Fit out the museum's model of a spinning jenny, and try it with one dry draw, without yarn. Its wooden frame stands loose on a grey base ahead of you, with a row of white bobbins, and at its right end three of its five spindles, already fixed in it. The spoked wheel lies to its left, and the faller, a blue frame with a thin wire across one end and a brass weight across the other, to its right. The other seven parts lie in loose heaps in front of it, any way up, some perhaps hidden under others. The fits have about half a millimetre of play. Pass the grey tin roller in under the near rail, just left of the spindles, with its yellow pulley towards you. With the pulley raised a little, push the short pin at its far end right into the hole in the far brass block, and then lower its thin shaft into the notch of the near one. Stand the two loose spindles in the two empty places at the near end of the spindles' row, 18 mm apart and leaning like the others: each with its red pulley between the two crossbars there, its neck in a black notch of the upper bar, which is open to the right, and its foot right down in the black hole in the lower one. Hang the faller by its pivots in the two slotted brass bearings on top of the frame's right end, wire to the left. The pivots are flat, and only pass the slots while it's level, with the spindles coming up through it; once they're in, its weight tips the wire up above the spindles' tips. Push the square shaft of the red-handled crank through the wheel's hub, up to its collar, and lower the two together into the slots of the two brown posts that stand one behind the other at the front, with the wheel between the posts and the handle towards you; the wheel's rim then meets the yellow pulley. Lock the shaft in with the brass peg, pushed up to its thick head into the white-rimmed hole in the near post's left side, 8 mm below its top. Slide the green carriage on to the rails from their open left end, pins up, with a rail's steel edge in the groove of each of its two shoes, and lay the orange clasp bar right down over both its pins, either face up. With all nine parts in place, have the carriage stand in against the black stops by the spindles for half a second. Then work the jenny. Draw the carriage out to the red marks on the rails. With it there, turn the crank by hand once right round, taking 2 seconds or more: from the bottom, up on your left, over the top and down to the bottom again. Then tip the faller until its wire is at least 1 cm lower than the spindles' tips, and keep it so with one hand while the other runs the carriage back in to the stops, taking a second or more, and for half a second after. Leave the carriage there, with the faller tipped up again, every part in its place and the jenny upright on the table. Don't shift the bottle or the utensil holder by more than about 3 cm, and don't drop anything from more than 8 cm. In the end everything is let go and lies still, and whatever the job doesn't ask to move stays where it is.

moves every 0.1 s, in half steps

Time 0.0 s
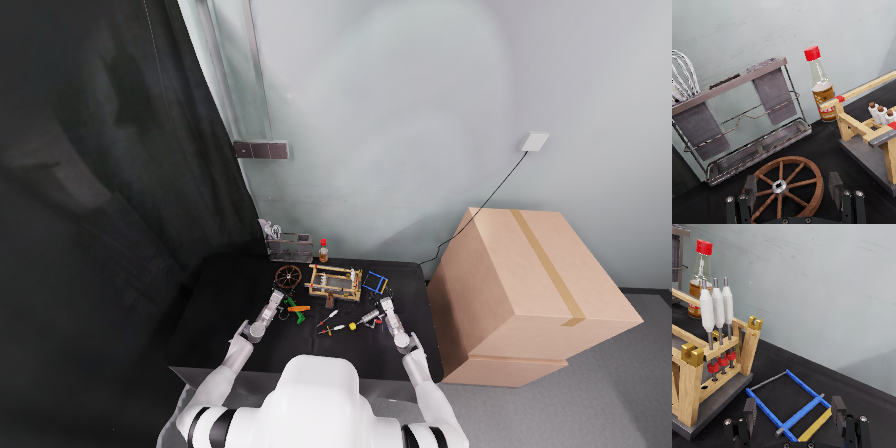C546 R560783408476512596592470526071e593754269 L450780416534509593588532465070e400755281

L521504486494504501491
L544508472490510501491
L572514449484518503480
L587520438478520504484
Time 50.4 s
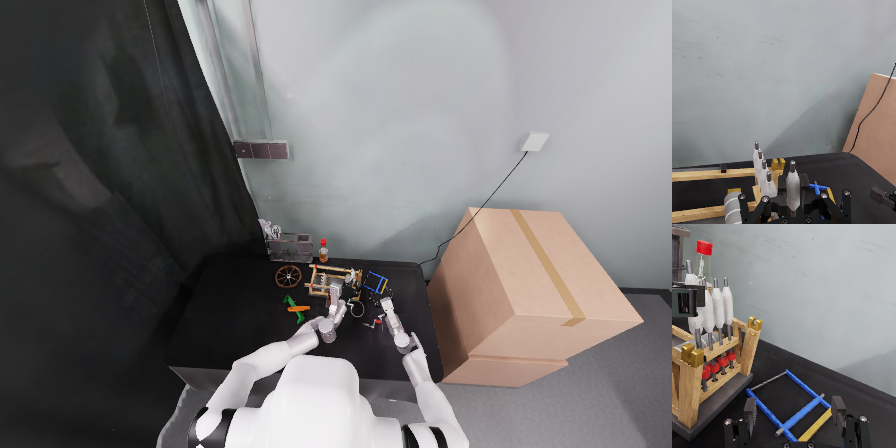C546 R560783408476512597592470526071e593754269 L531767412545501590587476457012e434750312

L500510496498488500490
L500510496498492500490
L494510499498490500490
L492510499498490500490
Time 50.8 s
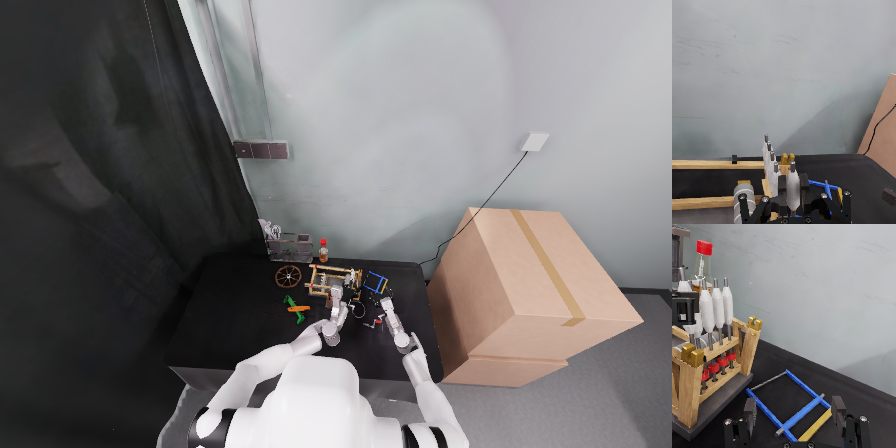C546 R560783408476512597592470526071e593754269 L530769412537502593590475464012e436751311

L498506496
L494504501
L490504501
L488504501
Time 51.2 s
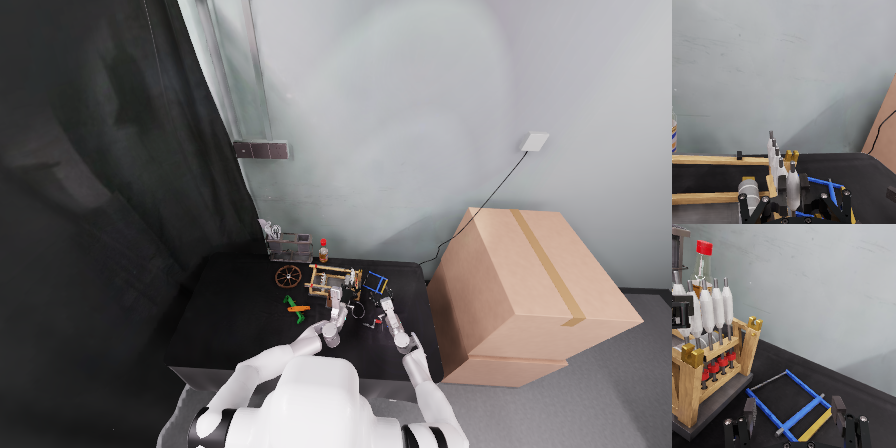C546 R560783408476512597592470526071e593754269 L529770411536503593590475465012e436752311

L490502503
L488504503e491494507
L488506503
L492506505
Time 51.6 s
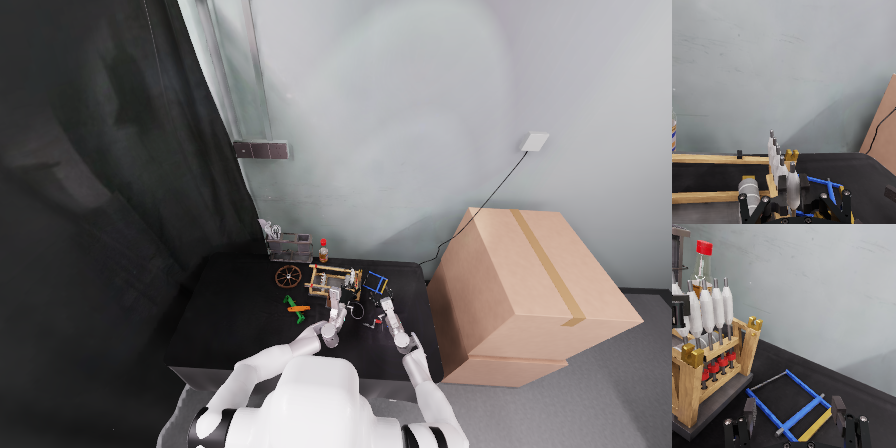C546 R560783408476512597592470526071e593754269 L528770411537502593590475465012e435751311

L492512505
L494516505
L500514502
L504516500
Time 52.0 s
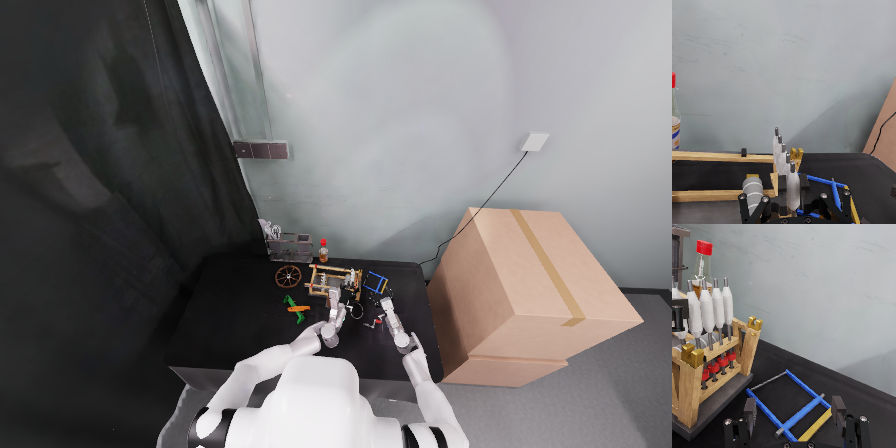C546 R560783408476512597592470526071e593754269 L527771412536502593590475465012e435751311

L502514500
L502512498
L502512498
L502512498
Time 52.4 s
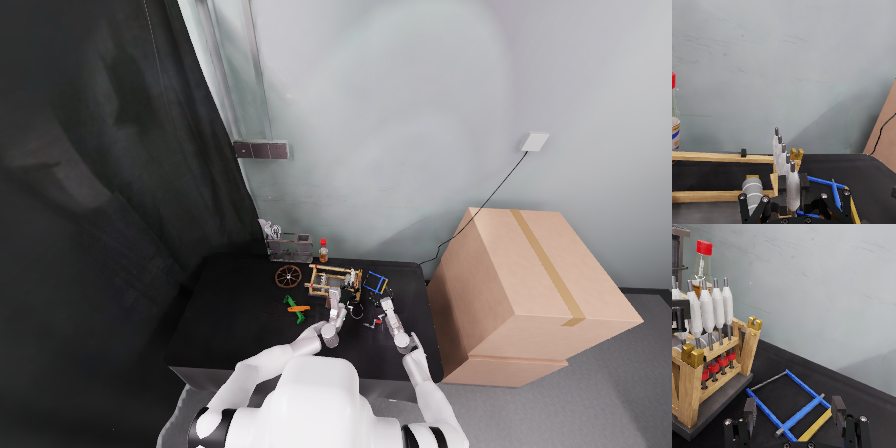C546 R560783408476512597592470526071e593754269 L528772412536501593590475465012e436751311

L502512498
L500510498
L500508498
L500506498
L500506498
L500504498
L500504498
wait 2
R502502502498504502490 L500504500498500500514
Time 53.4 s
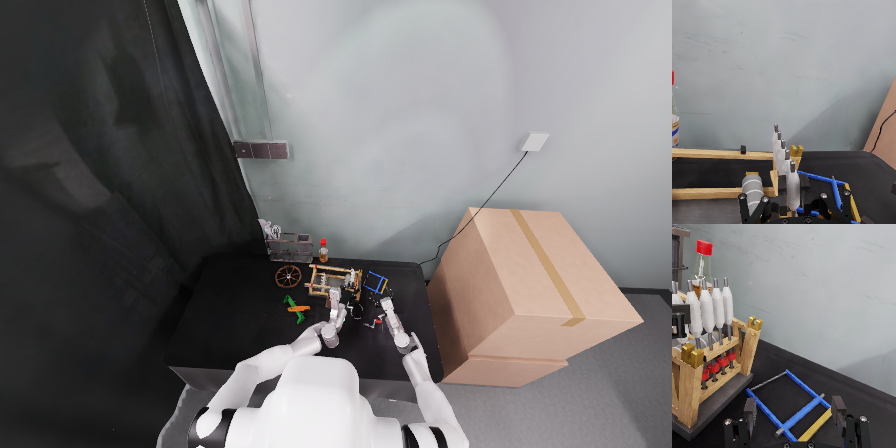C546 R560783409477512597592471526069e593754269 L528772412536502593590475465013e436752311

R502504504494508505490 L500504500498500500511
R502504504491512507478 L495500486500500500508
R505504506489516507483 L490488477
R505506508489518507474 L484480457
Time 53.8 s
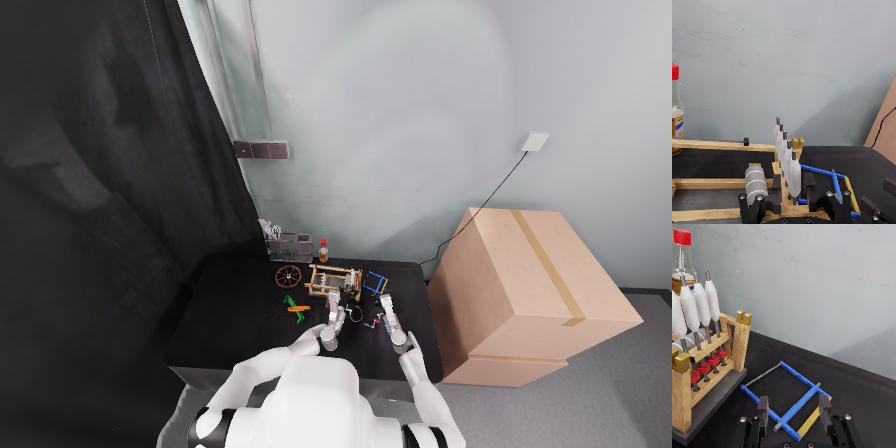C546 R562784410486518597595476519044e590756269 L526773408536503593591475466022e432752310

R505506508489518509482 L479470442
R509510511481528514476 L440476455498510504500
R513512515475538516485 L403484477497518510500
R510510519472544521491 L370490502499520514500
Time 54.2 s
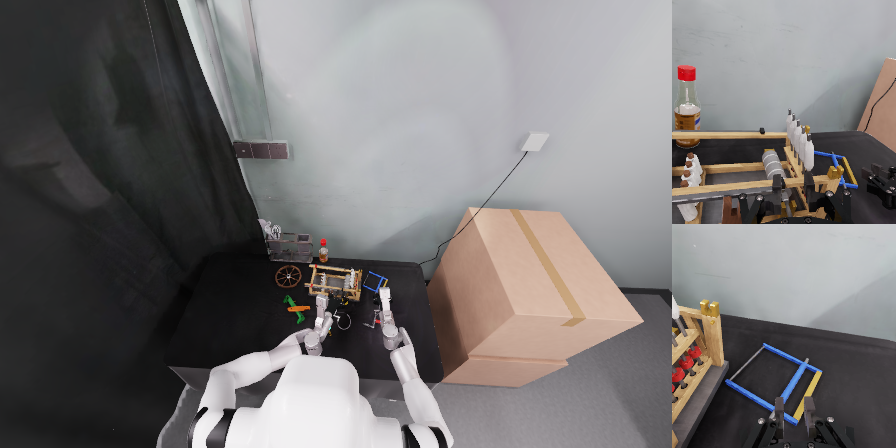C546 R565789411506534594599487499018e582759273 L513772400544508589588479458022e413749306

R512514523468550525500 L368488510499522514500
R512514525466554525500 L363488517499526516500
R512516525464554525500 L367486516500530518500
R506510524472542521500 L363488519498532522500
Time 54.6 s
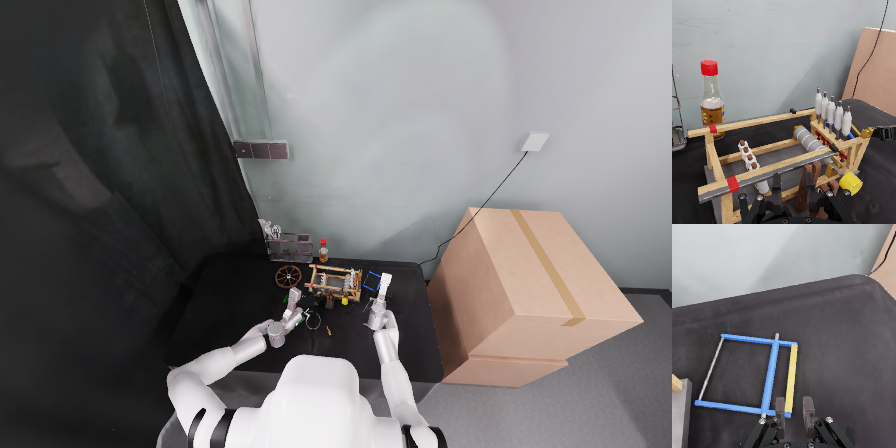C546 R568793415531558575593498464017e563761286 L487773400562518577579487440022e389736301

R504504520481530516500 L363488519498536524500
R503504510491516509500 L361488521498538526500e446434483
R498500504496506504500e511492515 L360490523499540528500e467448495
Re527496506 L390488522500532522500
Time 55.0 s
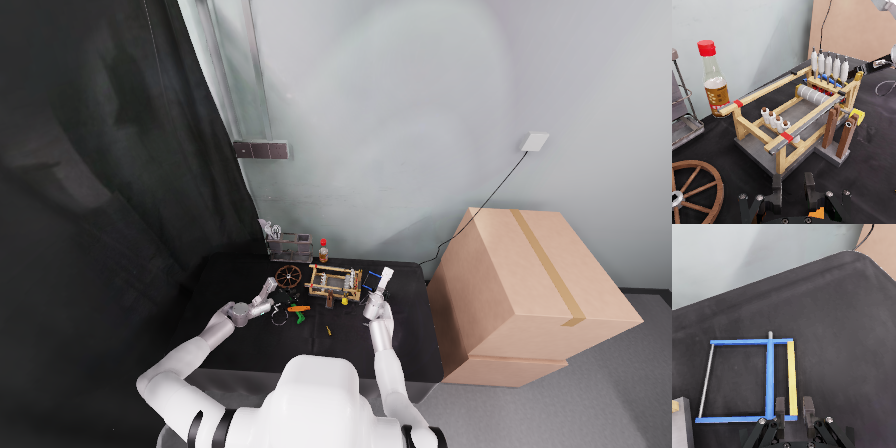C546 R568794417534565568589501454017e557758293 L462775400577534554558497419022e378724299

R504496502 L416486522499522516500
L461486516501510508500
L487488513
L504490504
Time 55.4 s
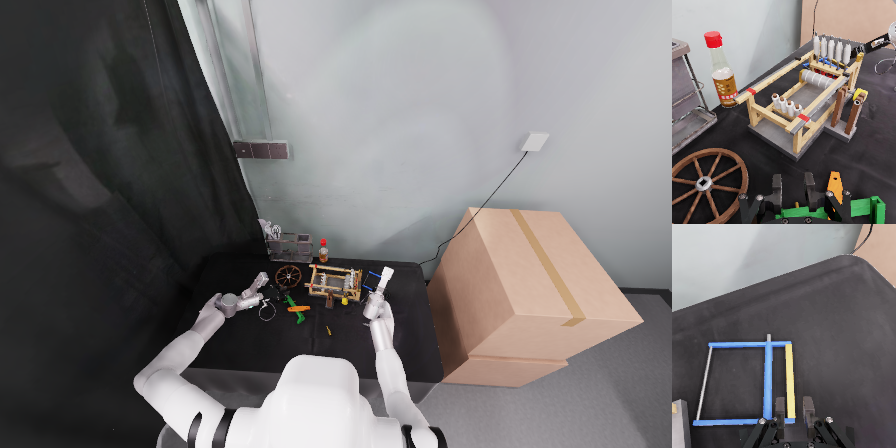C546 R568794417535565568589500454017e559758293 L453774402578538549553499415022e378721300

L504490502
L504490504
L502492504
L502492504
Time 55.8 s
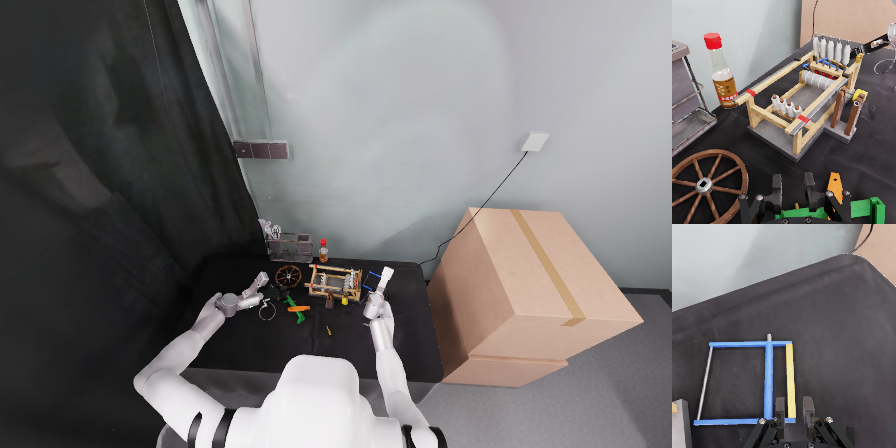C546 R568794417535565568589500454017e559758293 L454774402578538549553500415022e378721300

L502494502
L502496502
hold
hold
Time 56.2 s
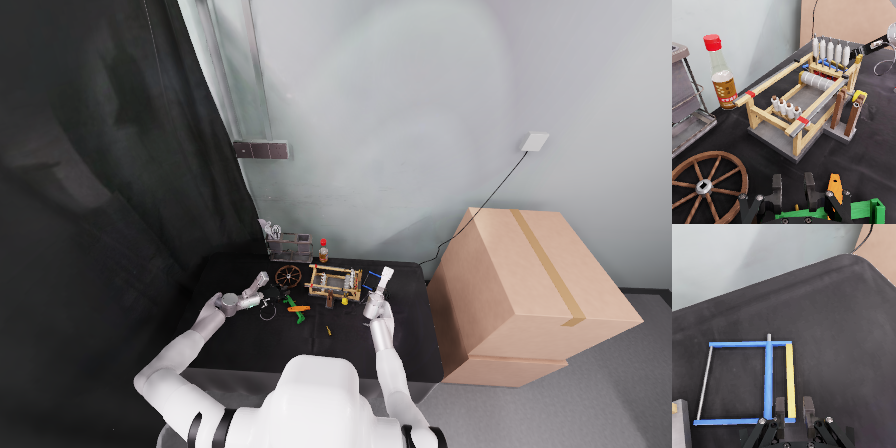C546 R568794417535565568589500454017e559757294 L454773402578538549553500415022e378721300

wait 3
R505508510
R510518521502500500500
R515526531
R517530535502500502500
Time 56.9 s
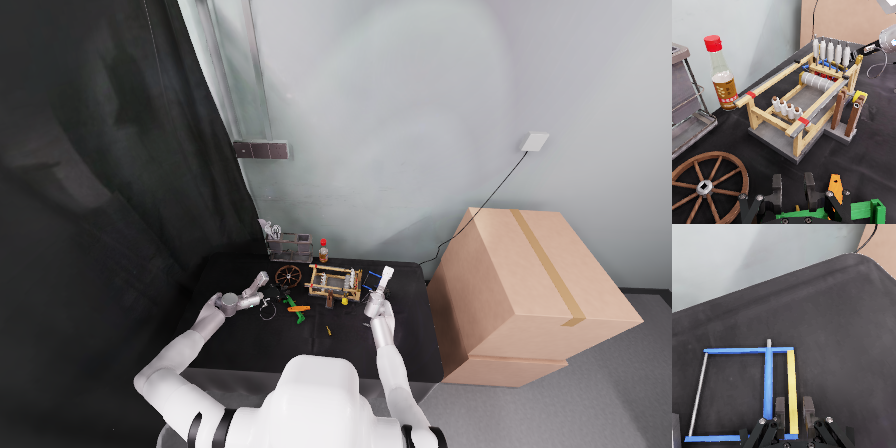C546 R570798421534564568589501454017e560755297 L454773403578538549553500415022e378721300

R515526531e521480528
R514520525e518480526
R514512519
R507510513
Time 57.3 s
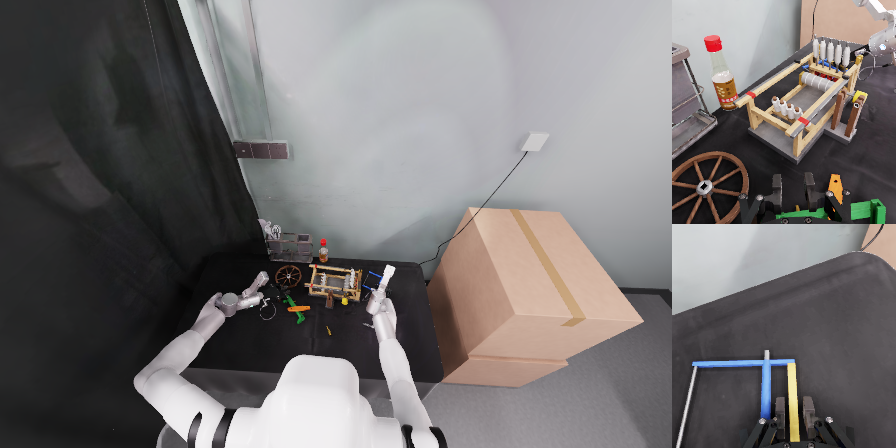C546 R573802426534564568589502454017e562752301 L454773403578538549553500415022e378721300

R503506508
hold
R498502500500498500483
R498502500500498500483
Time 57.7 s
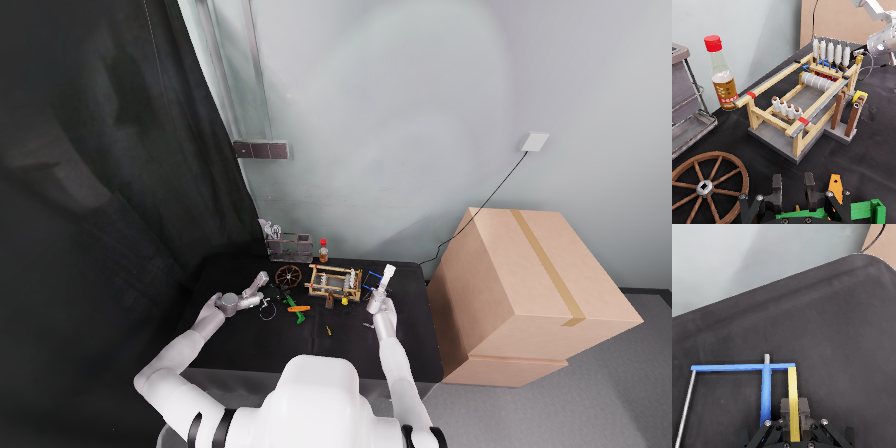C546 R573802427534564569589502454008e563751302 L454773403578538549553500415022e378721300

R498502500500500500492
R498502498500500500493
R500502498500500500493
R500500500500500500493
R500484500
R500466500
R500442502
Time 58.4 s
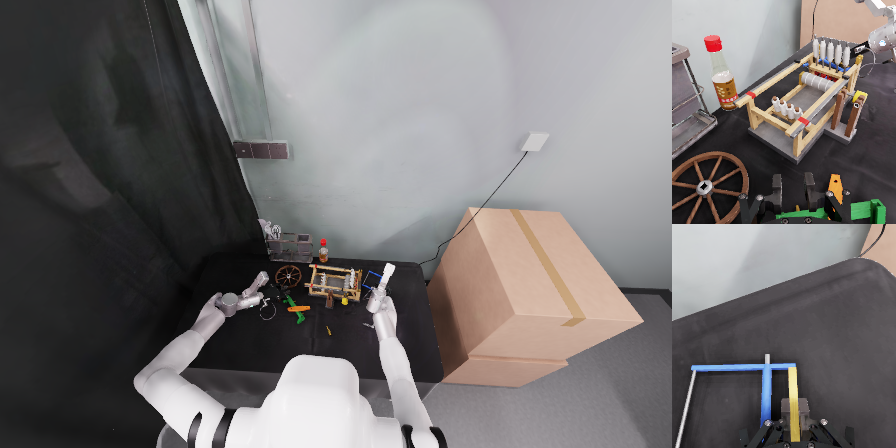C546 R573798426534565568589501455008e563752302 L454773403578538549553500415022e378721300

R502430502
R502454504e514496503
R504482504e514496503
R504494502
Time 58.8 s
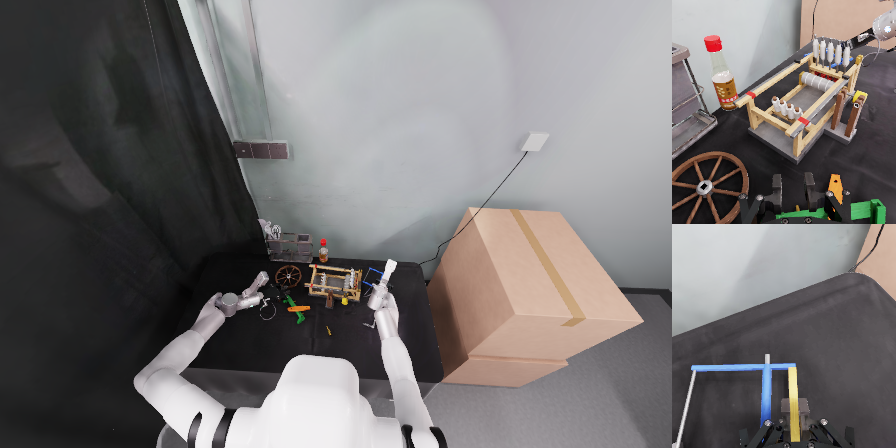C546 R573792426534565568589502454008e564751302 L454773403578538549553500415022e378721300

R502492504
R500492504
R500492504
R500496502
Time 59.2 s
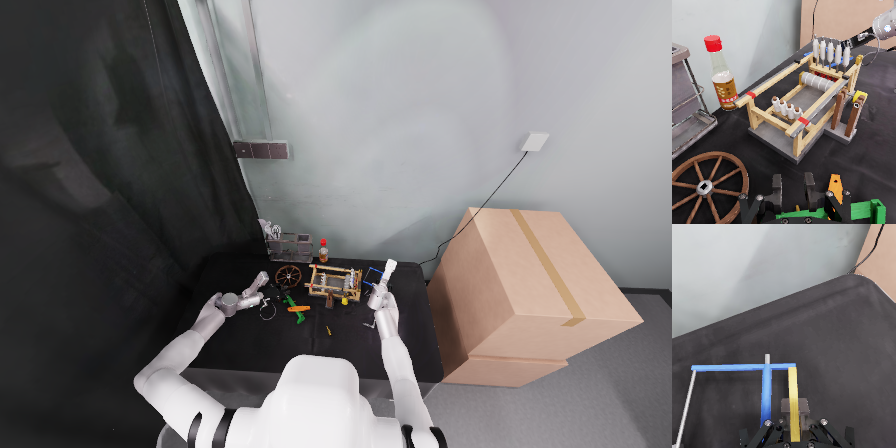C546 R573792426534564569589502454008e565751302 L454773403578538549553500415022e378721300

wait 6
R489472485500496500493
R479446470500492500493
R464418453500488500493
R457404444500486500493
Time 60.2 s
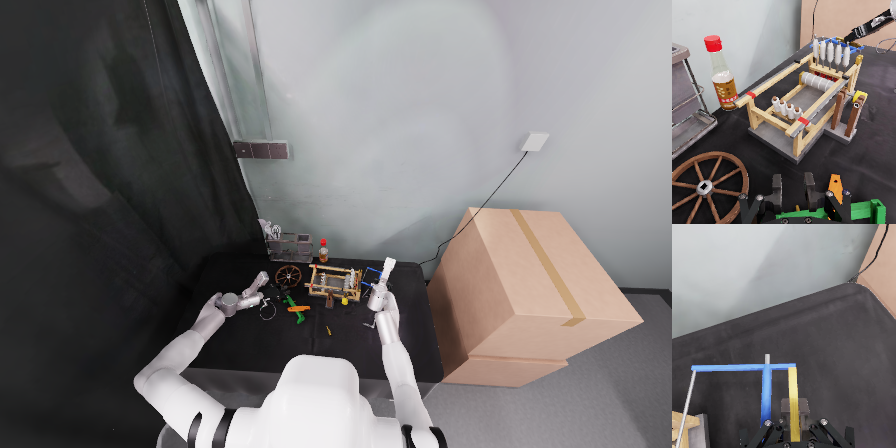C546 R568778419530565570592500460008e565754298 L454773403578538549553500415022e378721300

R439396451502480500493
R430400460502476500493
R413434498500470500493e512484521
R403468533500466500493e530466541
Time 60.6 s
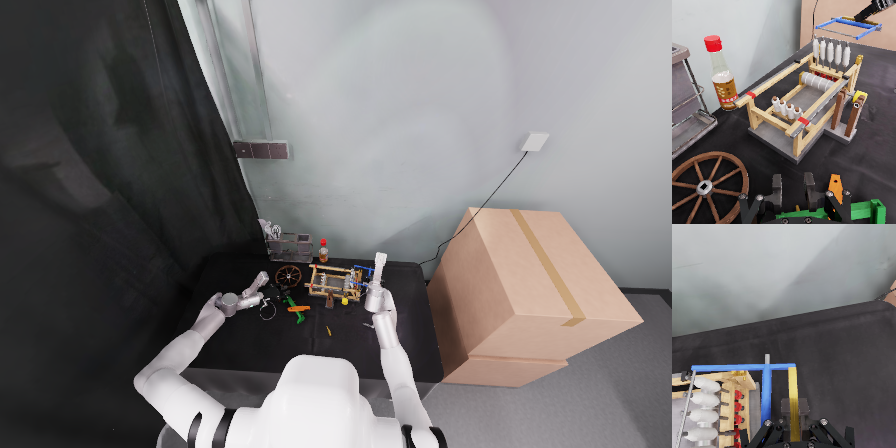C546 R551762415515564575598501479008e565754298 L454773403578538549553500415022e378721300

R441514534500478496493
R470546521500490498493
R490558505
R496550498
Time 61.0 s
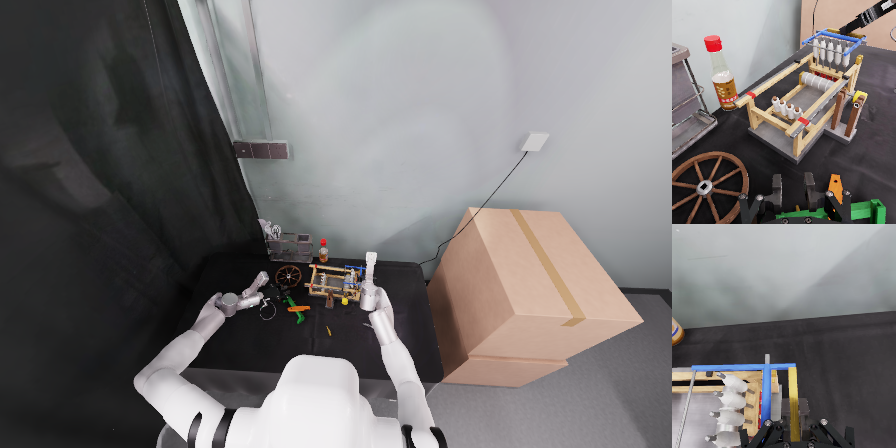C546 R544769419510564576599500486008e569752300 L454773403578538549553500415022e378721300

R500540498e520498494
R500532498e518496498
R502516500
R500506500
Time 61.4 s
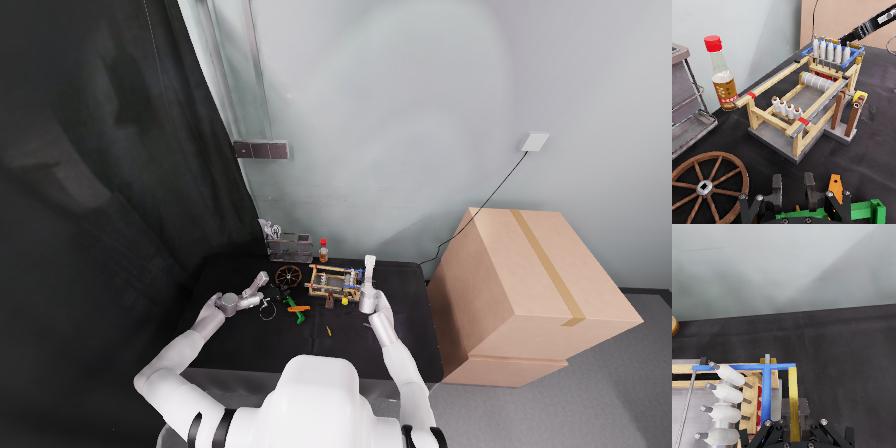C546 R544773419511564576599500486008e571751300 L454773403578538549553500415022e378721300

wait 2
R500504500
R500508502
R500510500
R500510500
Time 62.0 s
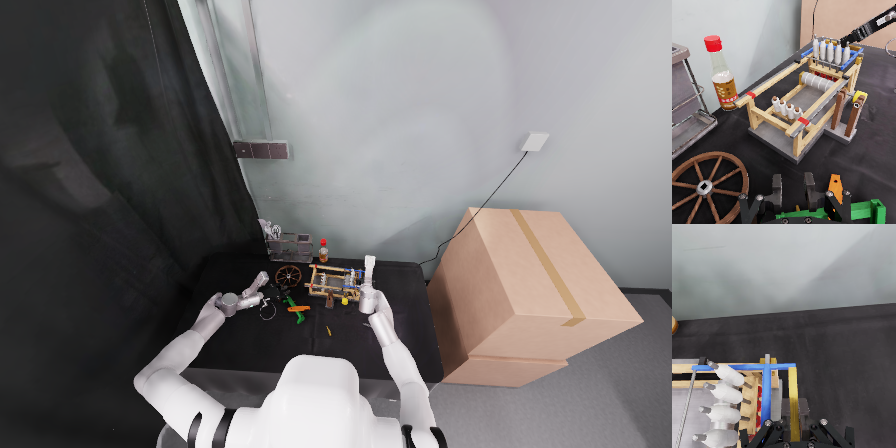C546 R544774420510564576599500486008e571751300 L454773403578538549553500415022e378721300

R500514500
R500518498
R500500500
R500500500500500500493
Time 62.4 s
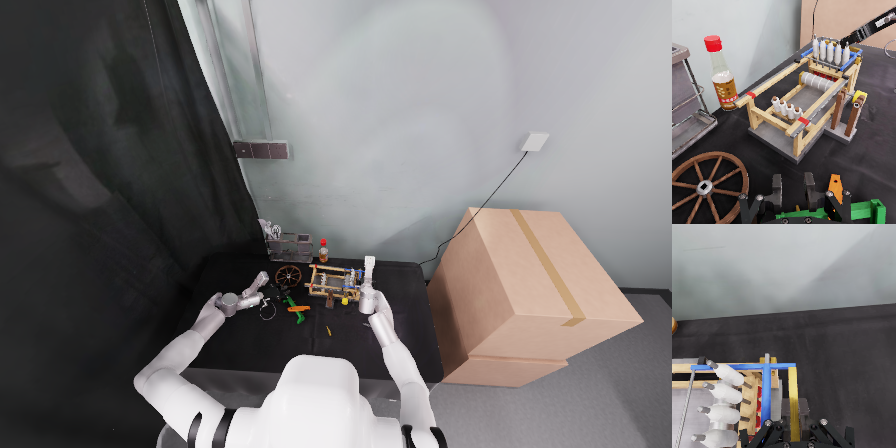C546 R544775420511564576599500486008e571751300 L454773403578538549553500415022e378721300

hold
hold
R500504498
R500504498
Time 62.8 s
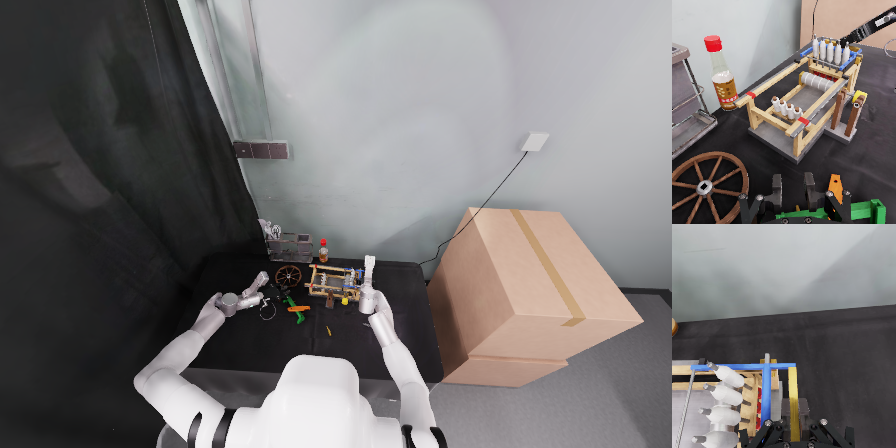C546 R544775420511564576599500486008e571751300 L454773403578538549553500415022e378721300

hold
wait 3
R500502498498500500493
R500502496496502498493
R500502498
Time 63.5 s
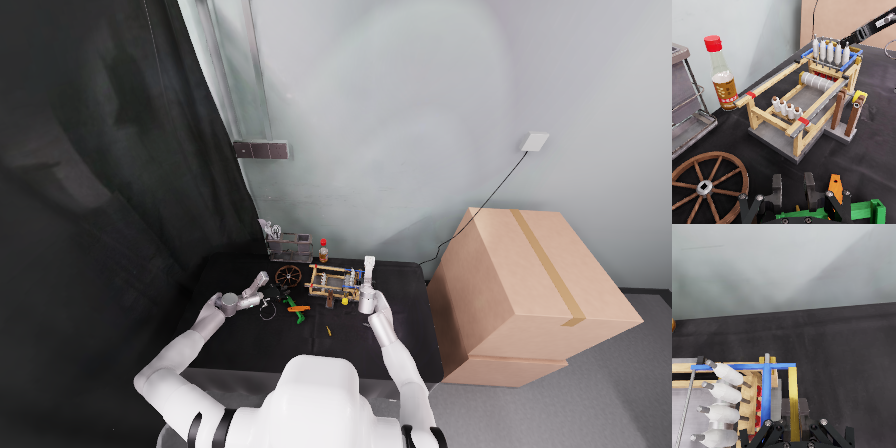C546 R544775420512564576599499486008e571751300 L454773403578538549553500415022e378721300

R500502500496502500493
R500502500496500500493
R498502500496498500493
R500502500494498501493
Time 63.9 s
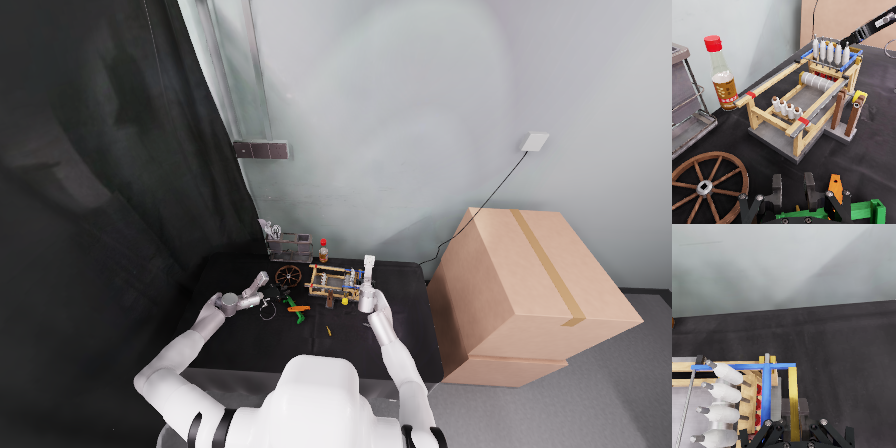C546 R544776420511566574599499486008e570751301 L454773403578538549553500415022e378721300

R500504500494500503493e507490511
R500506500e511492505
R500508500502500498493
R500512500
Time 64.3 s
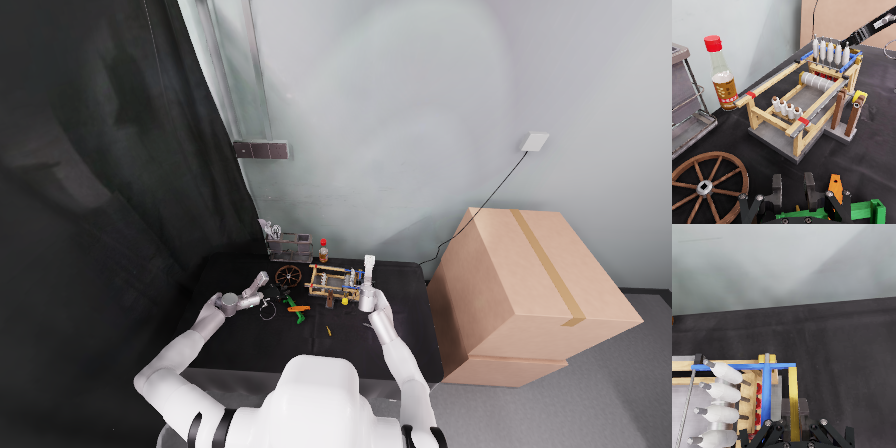C546 R544777420511567574599499486008e571750301 L454773403578538549553500415022e378721300

R500512498
R500506500
R500506498
R500506498
R500504498
R500504498
R500504498
R500504498
R500504498
R500504498
R500504500
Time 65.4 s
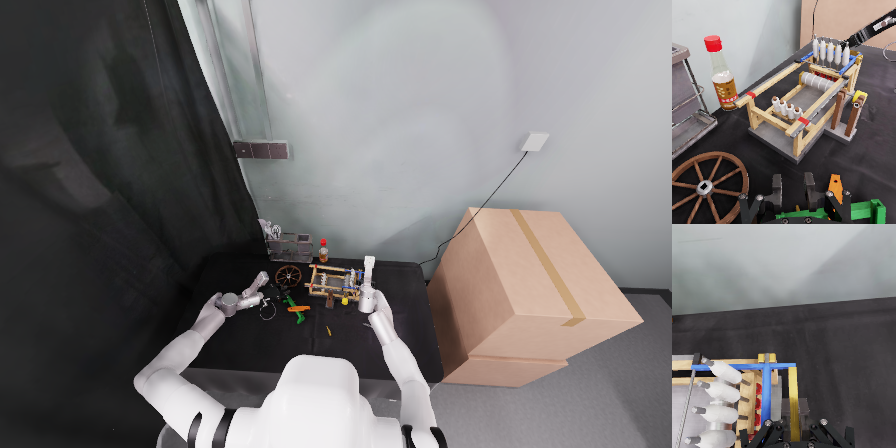C546 R544777420511566574599499486008e572750301 L454773403578538549553500415022e378721300

R500504500500500500514 L497510514494486503509
R500504500500500500512 L493518529491472507509
R499492490502500500509 L492530541483454510515
R498474482 L489538553477442512510
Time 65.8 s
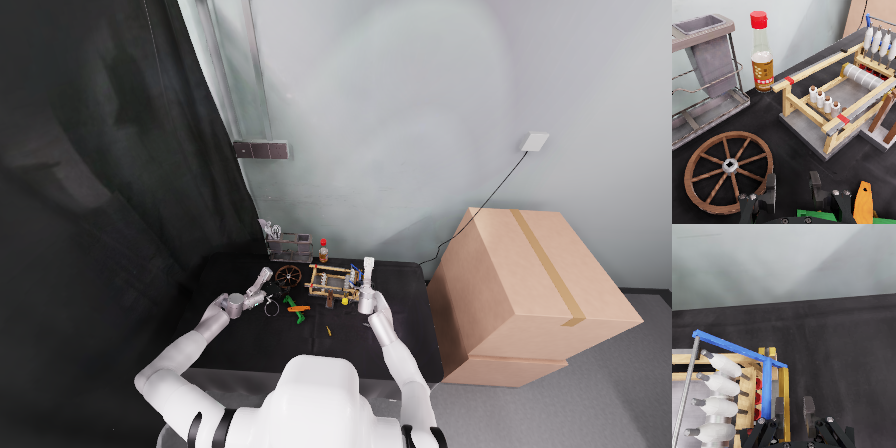C546 R544778418511567574599499486018e573751299 L450778411560548564574497433035e379722301

R529466465502496500500 L495540553475440512506
R560462452502490502500 L497538556477440512500
R565486446502468502500 L497540556477440512500
R549512439502446502500 L497540558477438512500
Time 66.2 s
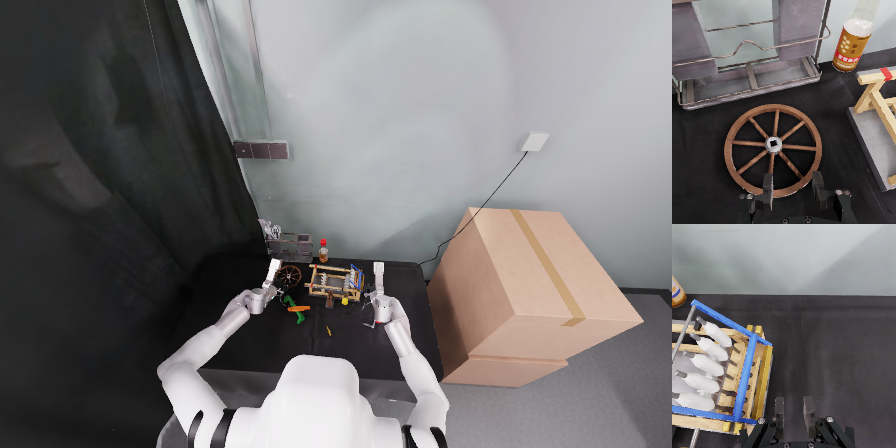C546 R551775408495566575600502505018e588749290 L447787423520564574597498475039e388729309

R546530436502436498500e664408427 L501526550483452510500
R543534438504434496500e635394439 L505518538486466505500
R546536437504434496508 L500510520492482503500
R544536438502434498508 L505502506e516510503
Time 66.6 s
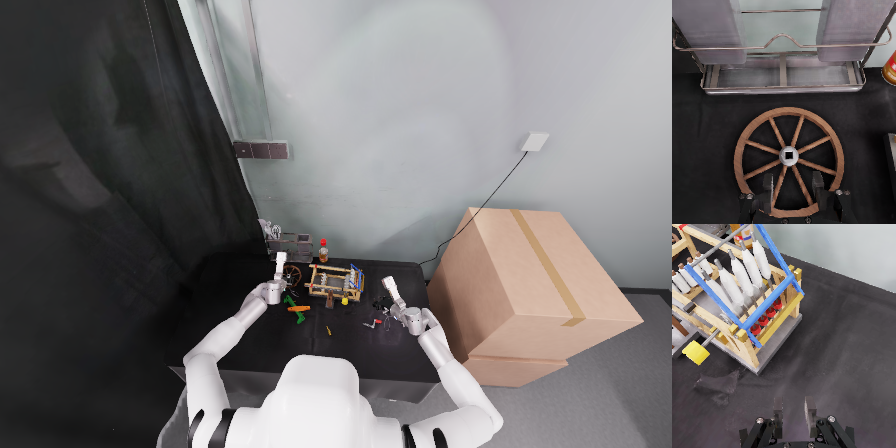C546 R557782394459565564585502552023e612732278 L447790430503570571600500496039e400733316

R544538438500434498506 Le504508496
R541536442502434498500 L498504496
R541534444502434498500 L500504496
R539534444502434500500
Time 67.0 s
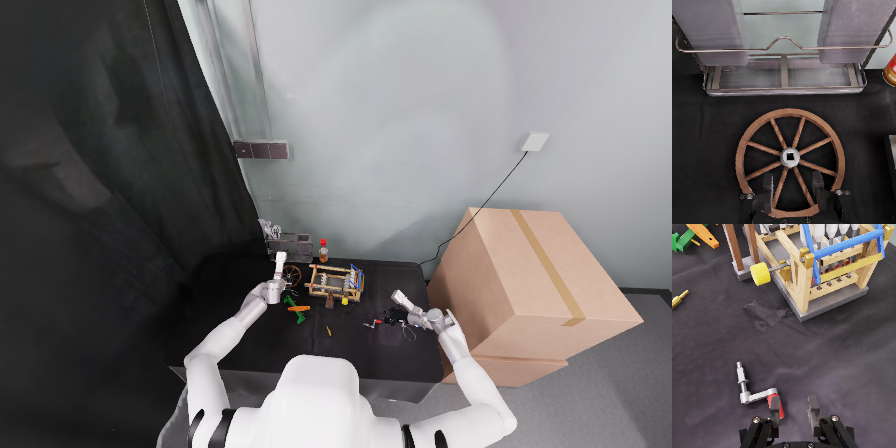C546 R564790380433565537549502587026e616725279 L447790430503570571600500496039e400734316

R530524459502450500500
R524518474502464500500
R509506491502480500500
R502500504
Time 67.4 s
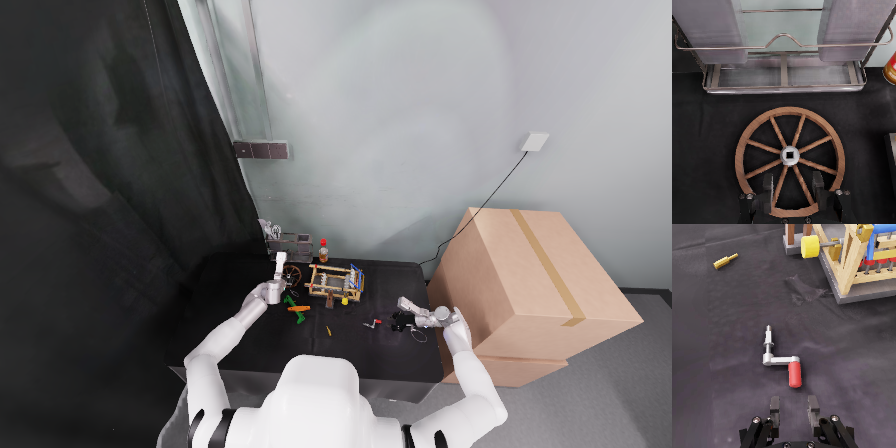C546 R568794374427565522529502596026e613726285 L447790430503571571600500496039e400734316

R496494504
R498494502
R498494502
R498496502
hold
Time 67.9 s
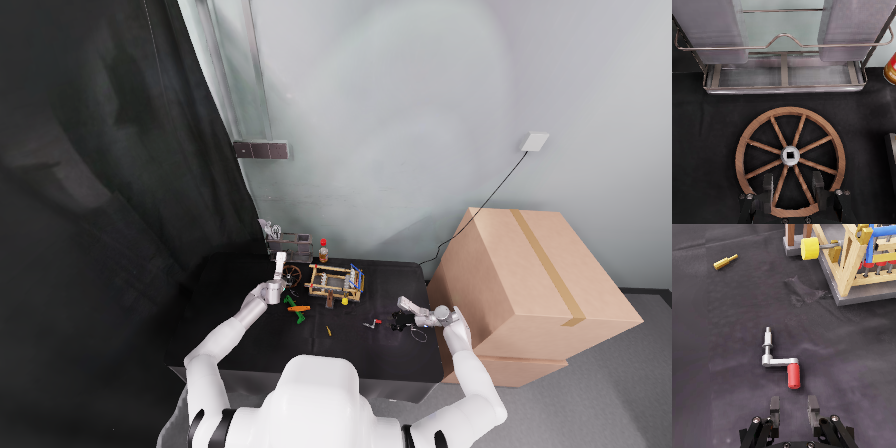C546 R568794375427565521529501596026e613726285 L447790430502571571600500496039e401734316

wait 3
R490508503 L501510510
R479516508 L502520520
R469526513500502500500 L503528532
R467532513 L505532536
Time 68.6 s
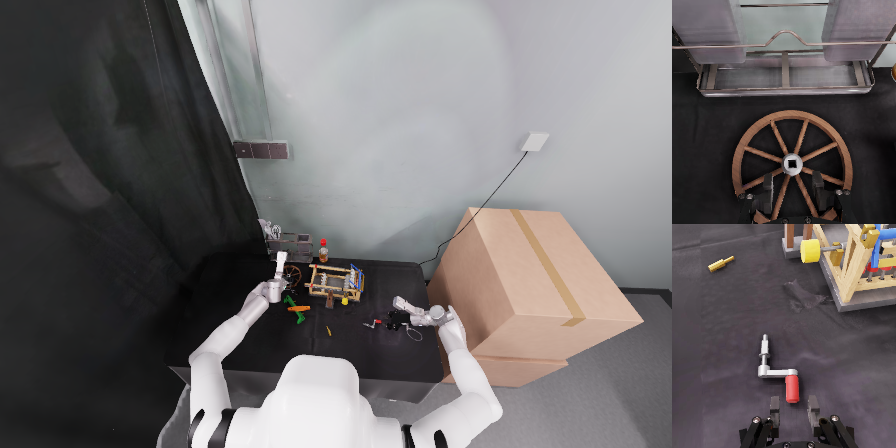C546 R563797377427564522529500596026e611728287 L447795434503571570600500496039e404734318

R469532509 L503528532
R474528506 L505522528
R482520504 L502514522
R488516503 L503510516
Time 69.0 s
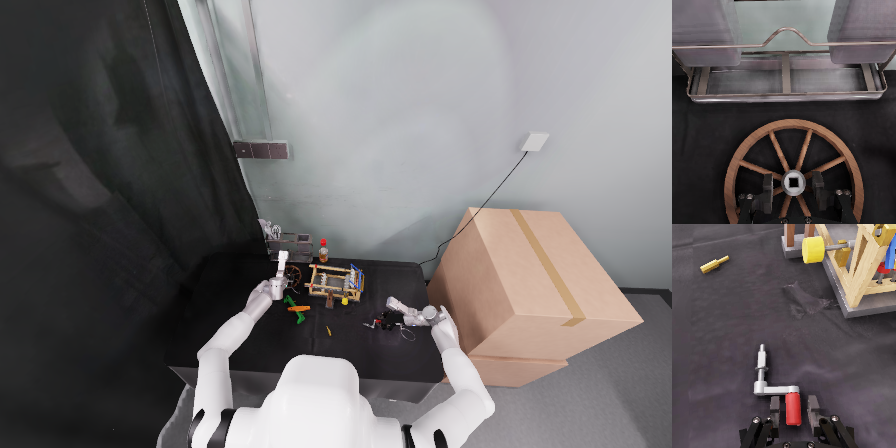C546 R558801378427564522529500596026e609730289 L447800438502571570600500496039e410734321

R496510500 L503506510
R500506498e504492502 L502500504
R502504498500502500473e506492499 L502496502502500500461
R504502500502502498473 L502496502502500500461
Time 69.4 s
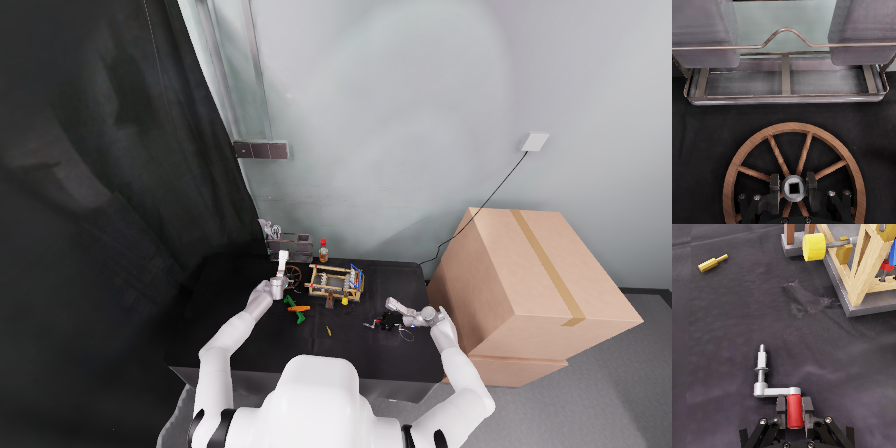C546 R558802379427564523530500596014e609730290 L447800439502571571600500496025e411734322

R502502500500500500484 L502500502500500500474
R502504498498500500488 L500500502500500500477
R500500502500502500488 L502500502500500500477
R500500502500500500488 L502500500500500500477
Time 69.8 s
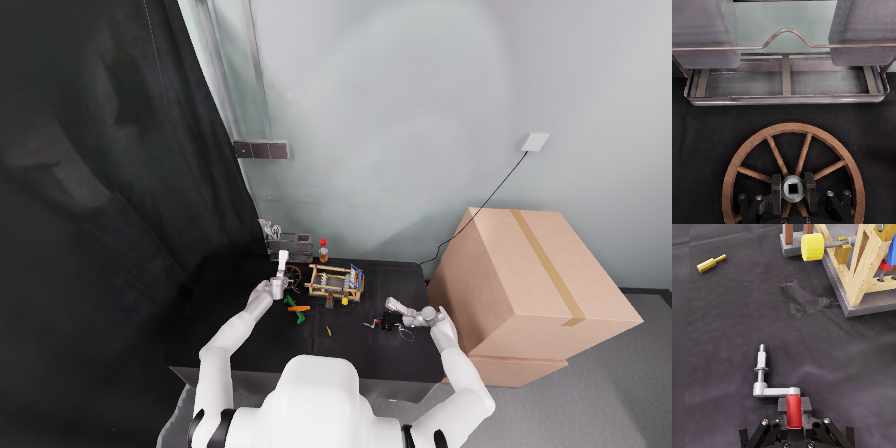C546 R558802379427564523530500595013e609729289 L447800439502571571600500497023e410734322

R500484498 L502482500
R500466500 L500464500
R500442502 L498442504
R500430504 L499430506
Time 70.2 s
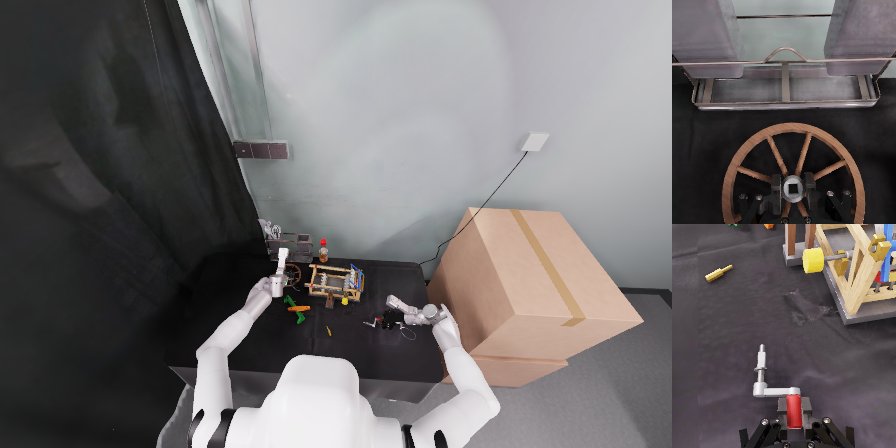C546 R558795378427565522529501596013e611727288 L447793439502571570600501496023e409732322

R500454504 L500452504
R498482504 L500478504
R498496502 L498496500
R498496500
hold
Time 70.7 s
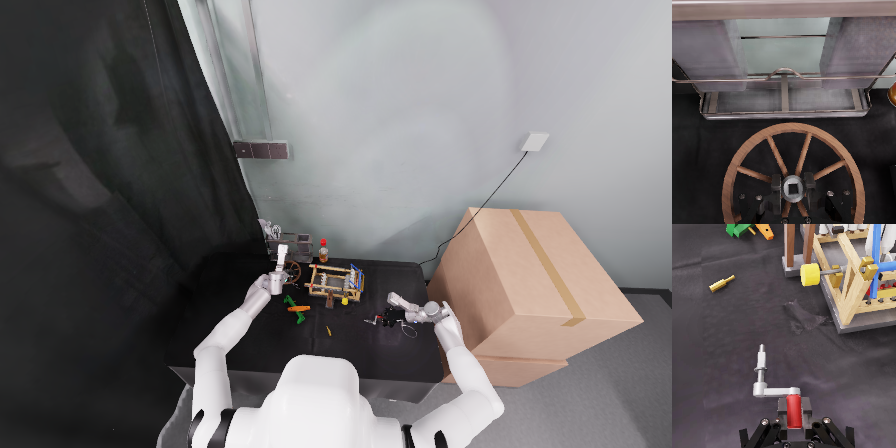C546 R558791378427564522529501596013e613725287 L447789439502571571600500496023e407731322

hold
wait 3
R477478492502504500490 L512484477497504484490
R454460482 L526468453495508468490
R426440465500504500490 L534450429494512452490
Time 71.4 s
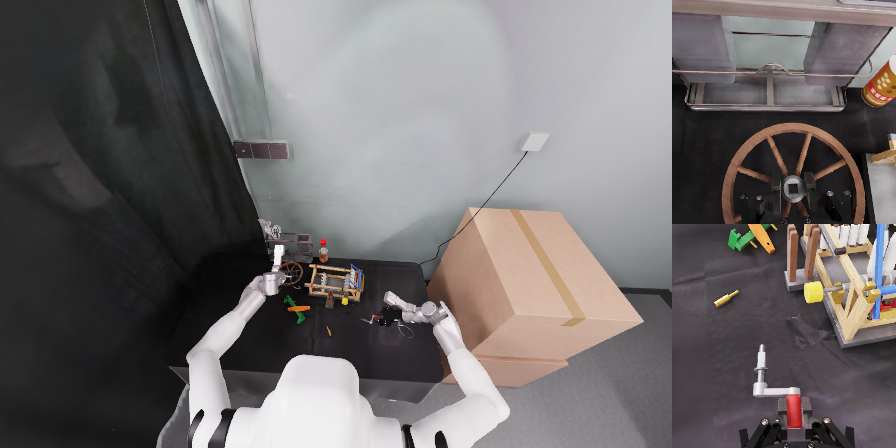C546 R552785376428565525533500595013e615723284 L452784433517571568598483493023e401732317

R412426460500506498490 L544440410491514443490
R401418455502506498490 L543436404491514441490
R401418455502506500490 L547440403490516439490
R411438470 L549446403488516439490
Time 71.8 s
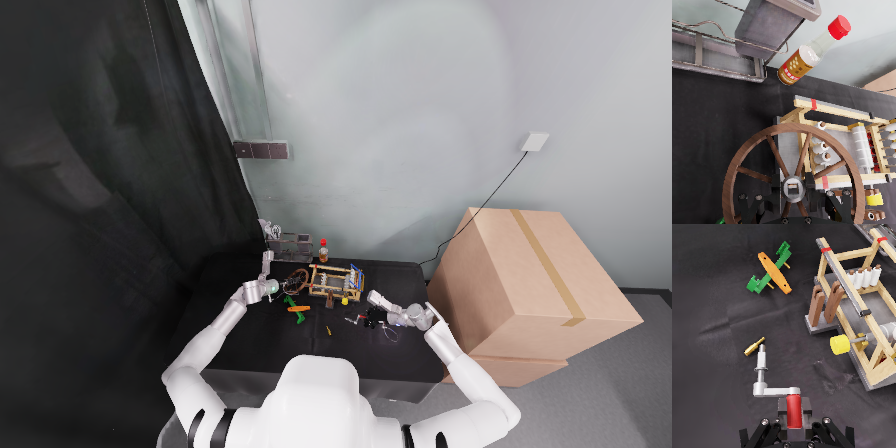C546 R533770369430565529538500593013e618720280 L463770413556559559579441485023e388733304

R421458489502502500490 L551450403488514439490
R442478503 L557460402488514439490
R458490506 L563470400488514439490
R483498508 L573488403489514441490e505540447
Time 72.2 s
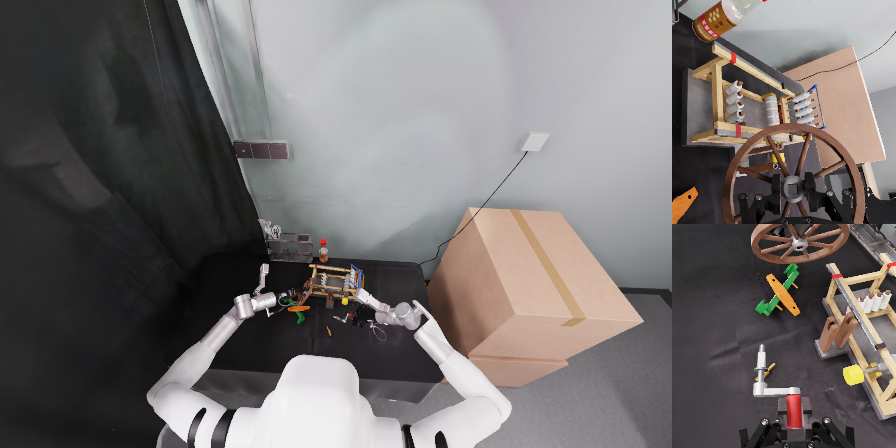C546 R523765369430565530539499592013e615723284 L476760393582531548542411484023e383736293

R494502505 L582506406487514445490e524552454
R502504502 L592522411487512447490
L595530417489512449490
L578534433490510461490
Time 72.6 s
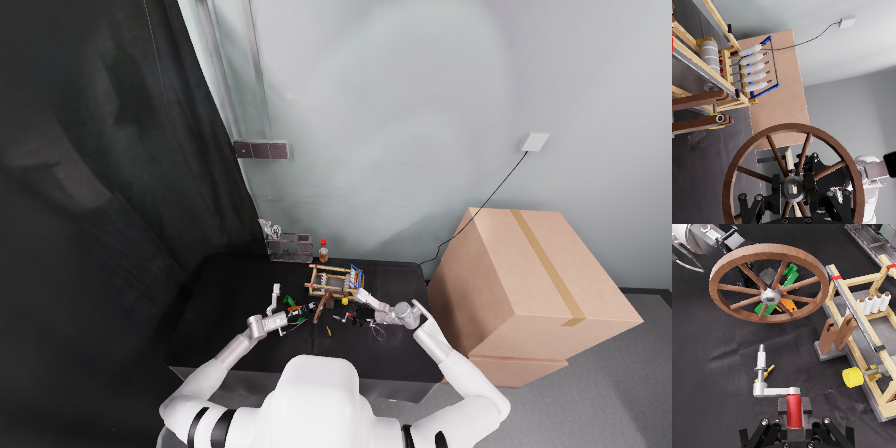C546 R523765369430565530539499592013e615723284 L494762376592500538506401488023e390746286

L560530450491508473490
L530516477495504486490
L511510491
hold
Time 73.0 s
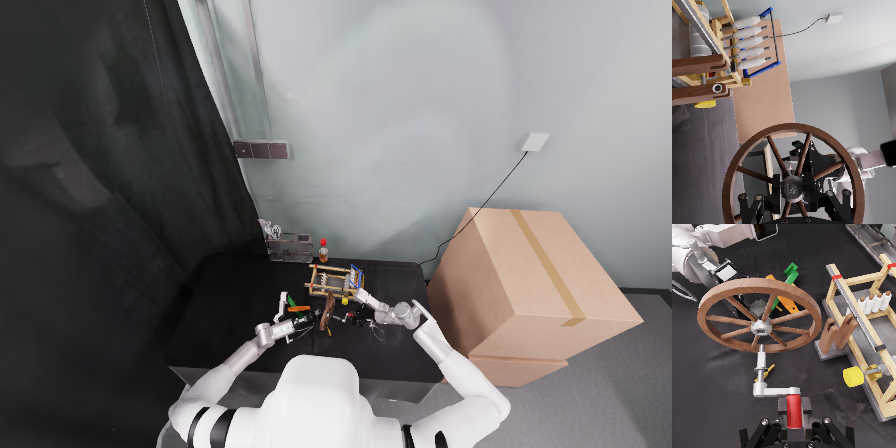C546 R523766369430565530539499592013e615723284 L499765372593493536497401490023e394750285

hold
R496498498502502500490
R494494499506504497490
R490494497
R490496501
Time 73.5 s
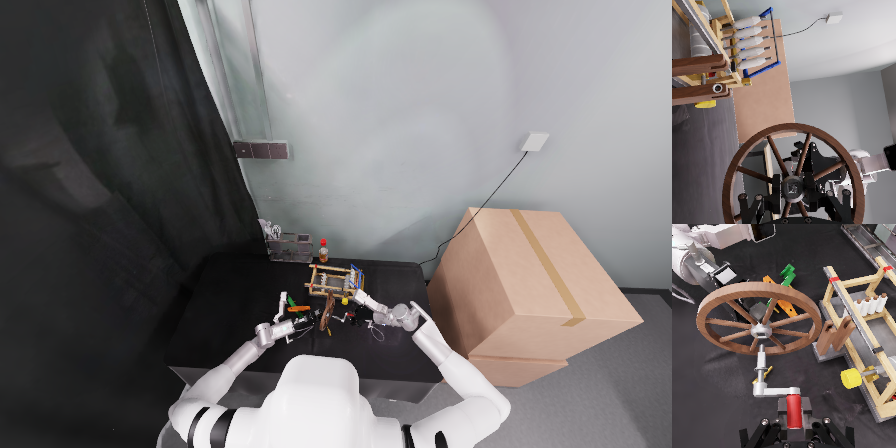C546 R522765369432565533540496591013e615723284 L499765372593493536497401491023e394750285

R488498505
R487498507
R490498505
R490498505
